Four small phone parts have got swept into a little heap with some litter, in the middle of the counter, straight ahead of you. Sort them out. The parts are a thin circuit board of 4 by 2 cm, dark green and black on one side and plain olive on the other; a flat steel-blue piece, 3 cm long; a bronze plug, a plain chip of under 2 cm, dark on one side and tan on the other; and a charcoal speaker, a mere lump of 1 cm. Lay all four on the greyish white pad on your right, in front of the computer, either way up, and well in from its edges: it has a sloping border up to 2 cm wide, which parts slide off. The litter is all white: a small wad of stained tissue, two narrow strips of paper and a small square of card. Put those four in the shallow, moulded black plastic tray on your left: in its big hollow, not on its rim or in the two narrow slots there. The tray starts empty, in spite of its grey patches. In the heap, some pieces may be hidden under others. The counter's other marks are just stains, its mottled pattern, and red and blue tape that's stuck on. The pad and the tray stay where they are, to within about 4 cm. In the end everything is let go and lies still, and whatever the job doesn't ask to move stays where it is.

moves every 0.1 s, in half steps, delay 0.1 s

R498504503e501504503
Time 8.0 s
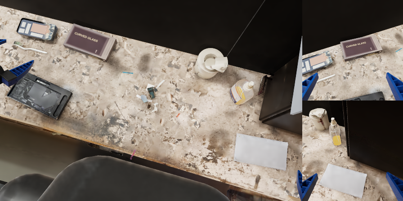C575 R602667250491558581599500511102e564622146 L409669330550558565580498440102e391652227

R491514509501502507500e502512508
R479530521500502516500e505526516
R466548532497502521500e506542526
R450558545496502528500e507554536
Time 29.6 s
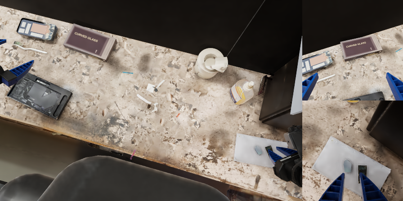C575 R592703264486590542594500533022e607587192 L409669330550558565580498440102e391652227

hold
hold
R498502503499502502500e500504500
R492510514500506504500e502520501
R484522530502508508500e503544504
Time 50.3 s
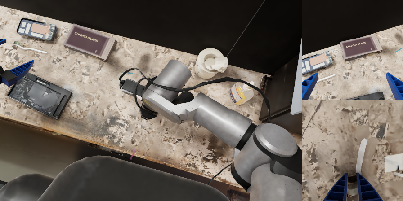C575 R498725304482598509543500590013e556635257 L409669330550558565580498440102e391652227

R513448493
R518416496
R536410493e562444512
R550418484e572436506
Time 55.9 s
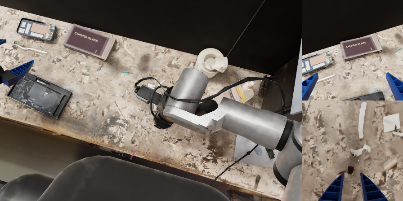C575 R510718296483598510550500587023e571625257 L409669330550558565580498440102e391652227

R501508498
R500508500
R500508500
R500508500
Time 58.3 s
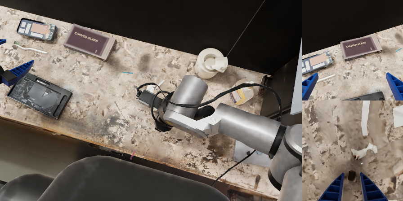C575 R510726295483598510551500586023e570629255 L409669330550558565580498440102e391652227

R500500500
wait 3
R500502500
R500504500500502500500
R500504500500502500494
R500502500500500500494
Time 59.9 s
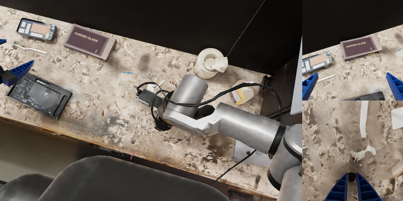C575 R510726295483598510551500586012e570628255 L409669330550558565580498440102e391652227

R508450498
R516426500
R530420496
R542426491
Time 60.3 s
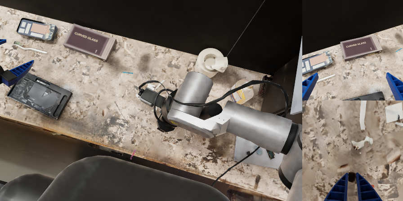C575 R513716293484598509551500586012e575624255 L409669330550558565580498440102e391652227

R528458495
R508482502
R496494503
R496496503
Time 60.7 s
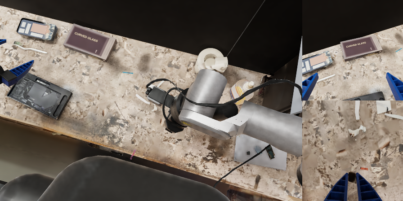C575 R518709292484598510551500586012e580619253 L409669330550558565580498440102e391652227

R498496503
R498496503
R498496503
hold
hold
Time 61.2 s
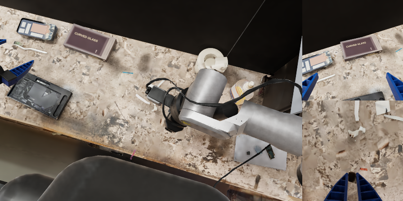C575 R517709292483598510551500586012e581619252 L409669330550558565580498440102e391652227

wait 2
R501502498499504502500e502502497
R507506499500512504500e510512485
R517514498501524510500e523522467
R529522498502536513500e534532448
R543528492504544514500e539538430
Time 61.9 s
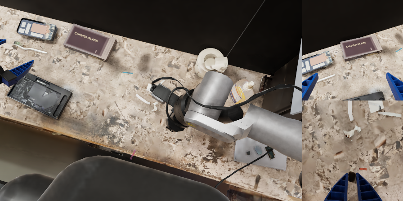C575 R520711293480597514564502577012e585622246 L409669330550558565580498440102e391652227

R559530489506552515500e543538414
R577532481504558514500e545534399
R596532475505562512500e543526389
R611530465507562508500e538516382
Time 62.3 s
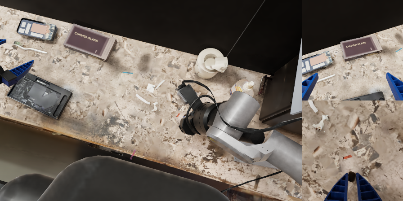C575 R532715292479594526586505551012e592628231 L409669330550558565580498440102e391652227

R622526453505560503500e535502380
R625520444507556499500e527492385
R624514438508552498500e523480389
R616508432505544496500e517472400
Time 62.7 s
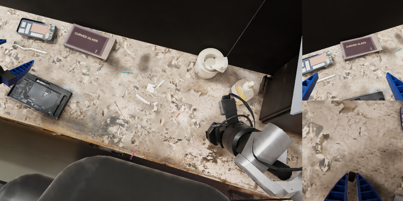C575 R557719284491591539599505511012e598628209 L409669330550558565580498440102e391652227

R605500435506536494500e511466415
R588494441506530494500e508464429
R569494447503522495500e505468446
R548494463503514495500e503474461
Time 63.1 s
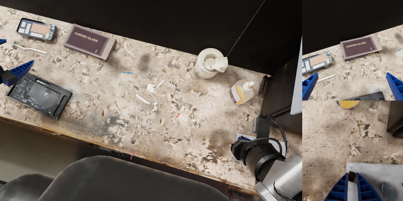C575 R576719273504590544599502487012e601622193 L409669330550558565580498440102e391652227

R529496477502508497500e501484478
R510498487e500494491
R502500497
hold
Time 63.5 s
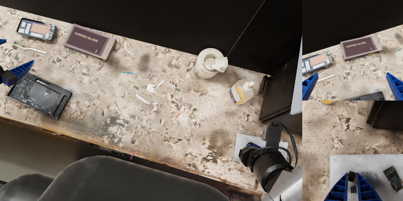C575 R581718269508589545598500481012e601619188 L409669330550558565580498440102e391652227

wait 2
R501508498
R501518498
R502524497
R500526496e477538480
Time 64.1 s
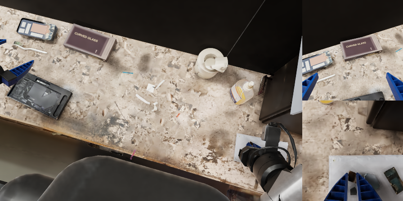C575 R582719269509589545598500481012e600620188 L409669330550558565580498440102e391652227

R501516498498500499514e478532481
R499508497499504502511
R501502498500502500507
hold
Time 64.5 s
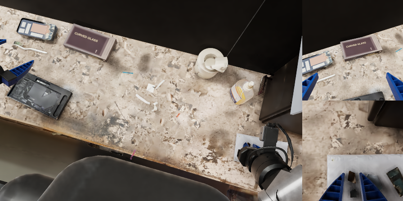C575 R581722269509589545598500482022e598624186 L409669330550558565580498440102e391652227

hold
hold
R500488500
R500476500
R499446493500498500540
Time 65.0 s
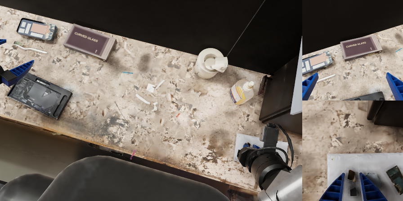C575 R581720269509589545598500481022e598622184 L409669330550558565580498440102e391652227

R497424480500498500540e510456469
R494418465500498500535e503448454
R490426451500500500516
R495460463498500499506
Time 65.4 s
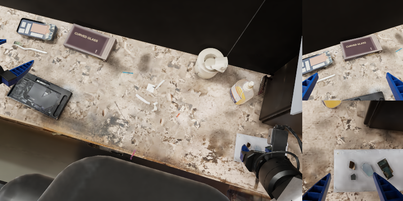C575 R580707264508589545598500481066e600615180 L409669330550558565580498440102e391652227

R497488485
hold
Re497504494
Re497504494
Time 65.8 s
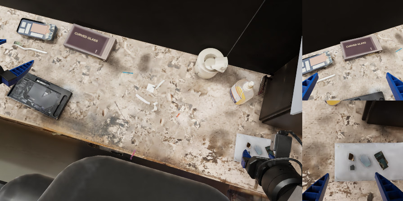C575 R580703261509589544598499482069e600610177 L409669330550558565580498440102e391652227

hold
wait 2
L504502500e501500503
L519506503499504497500e502504508
L541510509497508494500e506506517
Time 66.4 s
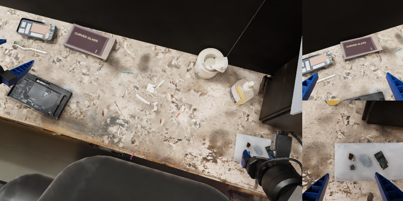C575 R580703261509589544598500481069e600611177 L410669330551558564579498439102e392652228

L563516514494512490500e510510528
L584520517492516489500e513512535
L603522516492520489500e518514542
L621522512491524488500e522514547
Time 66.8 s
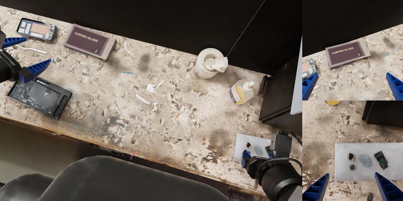C575 R580703261509589544598500481069e600611177 L423673333560557557573491433102e394654233

L638522508489526487500e525514553
L650520501488530489500e530512558
L660518493489534491500e533510564
L666518480490536494500e538506567
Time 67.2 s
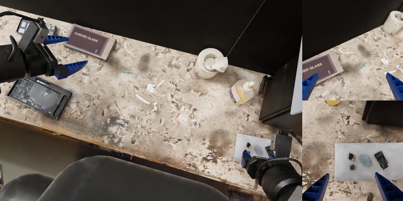C575 R580703261509589544598500481069e600611177 L455678334575555537556478420102e400656246

L669518468488538498500e542502569
L665518454487542502500e544498573
L658518441492544507500e547492572
L648522431493542512500e549488568
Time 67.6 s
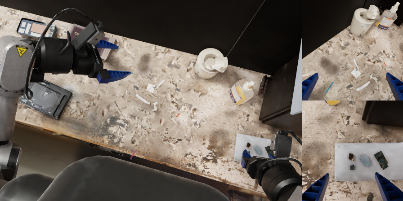C575 R580703261509589544598500482069e600611177 L488682325581558510532472409102e408656260

L634526423494542515500e552484568
L615532420497542519500e552478568
L596538418500540525500e552474563
L575544423504540530500e553470561
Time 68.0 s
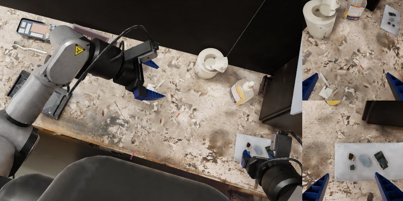C575 R580703261509589544598500482069e600611177 L509687311573567489512471405102e417653271

L553550429508538532500e551466556
L531556440511534534500e548464550
L513558452513532535500e545464546
L498556467517528535500e544462540
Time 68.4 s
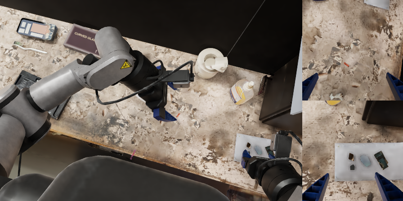C575 R580703261509589544598500482069e600611177 L518698298551582477493477403102e427646282

L482554483519524536500e541462537
L472552496520522534500e537462532
L466546511521518532500e535462528
L462538520522516530500e532464525
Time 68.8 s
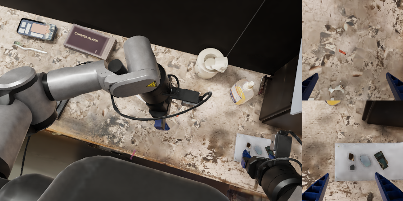C575 R580703261509589544598500482069e600611177 L514709295526595482482486403102e434639289

L461530529521514528500e528466520
L462524531519512524500e523470517
L466518532517508519500e518474512
L473512528515506515500e515480510
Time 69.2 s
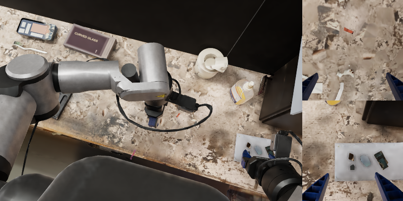C575 R580703261509589544598500482069e600611177 L506716301506600495474497403102e440632293

L480508523512504511500e512486507
L487504516507502508500e507490504
L494502506e503496502
hold
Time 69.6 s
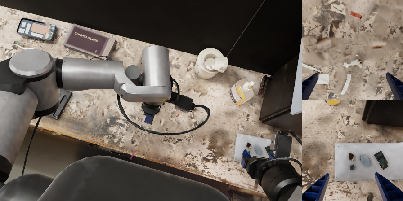C575 R580703261509589544598500482069e600611177 L503717304500600500473500404102e441630294

hold
hold
hold
L501508498500500500460
L501514498500500500460
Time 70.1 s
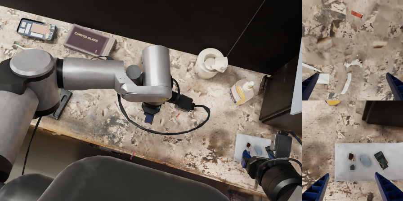C575 R580703261509589544598500482069e600611177 L503717304500600500473500404096e442630294

L501512498500500500460
L501512498500500500474e506480510
L501514498500500500486e508476511
L496510507502500501495
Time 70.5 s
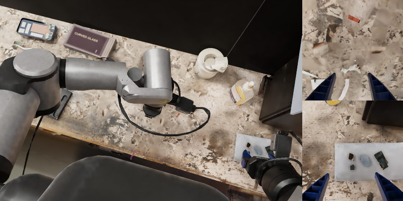C575 R580703261509589544598500482069e600611177 L504719303500600500473500404046e443629294

L497510505
L499510502
L498512499
L501510498e507488504
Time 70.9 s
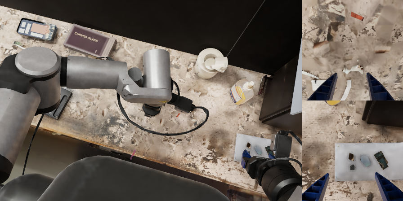C575 R580703261509589544598500482069e600611177 L504721304500600500473500404044e444628295

L501510498e508486507
L498508503
L499510502
L500510500
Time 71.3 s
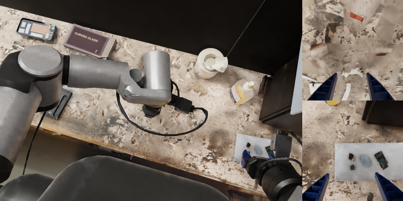C575 R580703261509589544598500482069e600611177 L504723304500600500473500404044e445627295

L499510497
L499510497
L501510498
L500508500
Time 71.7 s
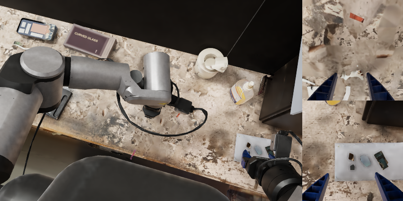C575 R580703261509589544598500482069e600611177 L504725304500600500473500404044e446627295

L500506500e503494502
L498504499500500500460e503492504
L499502502500500500460
L500502500500500500469
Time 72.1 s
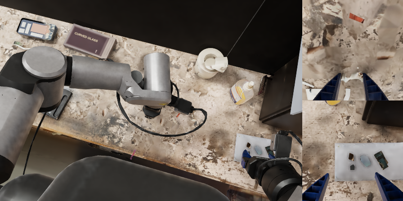C575 R580703261509589544598500482069e600611177 L504726304500600500473500404032e446627295

L500502500500500500470
L498502499500500500470
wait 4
L500488500
L500476500
L492442502
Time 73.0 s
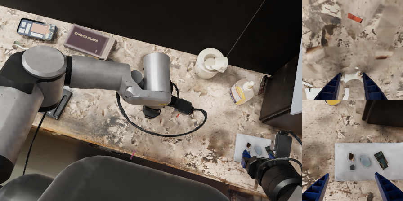C575 R580703261509589544598500482069e600611177 L504725303500600500473500404031e445626295

L484416505
L466410511
L450418511
L466452508e463450516
